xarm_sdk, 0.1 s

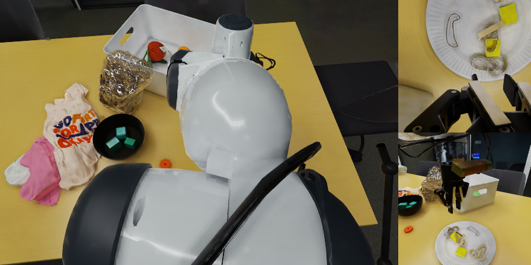R 407 -159 130, -1 1 -100, -96 30 1, 37. Camera -7 -8 820, 47 -9 -88, -19 -98 0
arm.set_servo_cartesian([407.2, -158.9, 130.5, 179.2, 0.5, -107.2])
arm.set_gripper_position(357)

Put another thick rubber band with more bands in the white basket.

arm.set_servo_cartesian([385.6, -160.0, 101.3, 179.8, -0.1, -105.6])
arm.set_gripper_position(355)
